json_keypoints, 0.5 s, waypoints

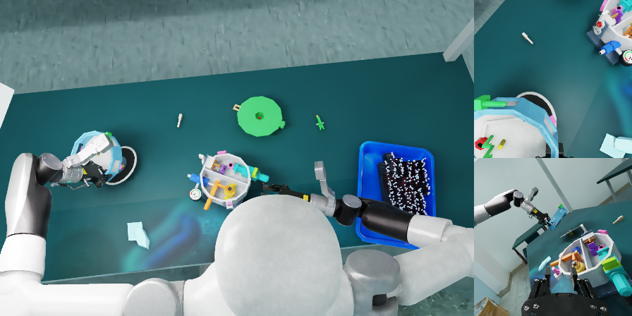R 301 -55 178, 32 95 1, 78 -26 -57, 34. L 413 455 162, 25 -33 -91, -86 -51 -5, 11. Camera 8 51 1260, 36 -2 -93, -9 -100 -1
{"right": {"points": [262.4, -168.1, 177.5, 280.4, -47.6, 193.8, 322.1, -61.6, 163.1]}, "left": {"points": [383.6, 494.8, 270.9, 399.7, 447.2, 160.9, 426.3, 462.9, 162.3]}}

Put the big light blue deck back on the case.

{"right": {"points": [262.4, -168.0, 177.5, 280.2, -47.5, 193.9, 322.2, -61.6, 163.0]}, "left": {"points": [441.5, 337.4, 328.2, 449.8, 278.4, 223.6, 469.4, 281.7, 225.2]}}
